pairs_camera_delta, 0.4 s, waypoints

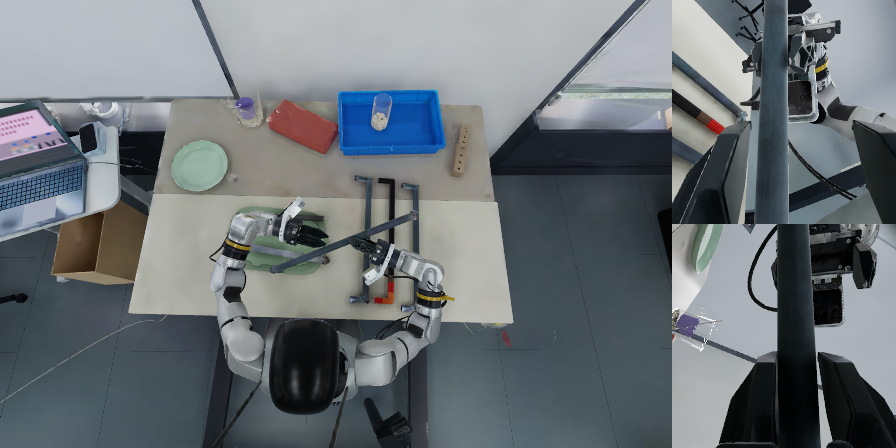R 41 41 844, -92 -38 10, -17 14 -98, 19. L -32 37 832, 97 25 0, -8 32 -94, 49. Camera 1030, 0 -30 -95

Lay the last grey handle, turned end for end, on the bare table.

R: position x=+64 y=+17 z=+23 rotation rx=-22.9 ry=-3.1 rz=+20.7 grip=-19 | L: position x=-48 y=-27 z=-12 rotation rx=+13.6 ry=-5.1 rz=-11.8 grip=+1
